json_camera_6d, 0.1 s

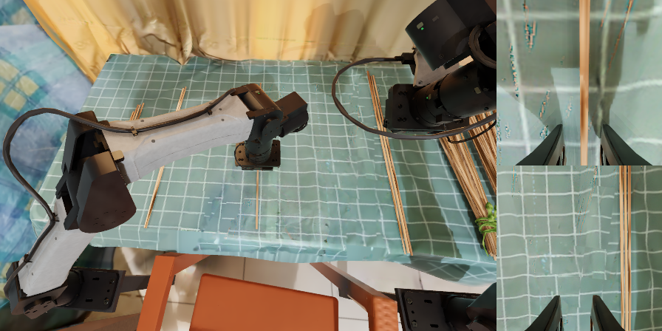R 265 -80 402, 9 3 100, 99 4 -9, 22. L 24 1 585, 3 35 94, 100 3 -4, 26. Camera 542, -3 -43 -90
{"right": {"position": [0.265, -0.080, 0.402], "rotation": [0.047, -0.999, 0.028, 0.995, 0.044, -0.092], "gripper": 0.022}, "left": {"position": [0.024, 0.001, 0.585], "rotation": [0.038, -0.937, 0.348, 0.999, 0.026, -0.038], "gripper": 0.026}}

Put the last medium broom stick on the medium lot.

{"right": {"position": [0.263, -0.087, 0.388], "rotation": [0.069, -0.997, -0.022, 0.994, 0.070, -0.079], "gripper": 0.022}, "left": {"position": [0.024, 0.001, 0.585], "rotation": [0.038, -0.937, 0.348, 0.999, 0.027, -0.036], "gripper": 0.027}}
